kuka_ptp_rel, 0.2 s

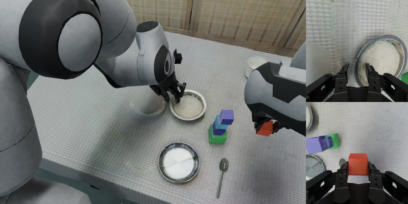R joints -4 -17 11 -151 4 134 -46, 404 -206 195, -1 -1 -100, 7 -100 1, 33. L joints 6 22 -20 -133 -24 156 -36, 510 91 47, 1 -30 -96, 0 -96 30, 32. Camera -5 1 812, 52 17 -84, 32 -95 1

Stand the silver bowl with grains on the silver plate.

R: PTP_REL {A1 1.79, A2 0.92, A3 1.57, A4 2.51, A5 0.19, A6 -1.61, A7 0.44}
R: GRIP(0.2)
L: PTP_REL {A1 0.03, A2 0.04, A3 -0.01, A4 0.06, A5 -0.10, A6 -0.08, A7 -0.06}
L: GRIP(0.0)
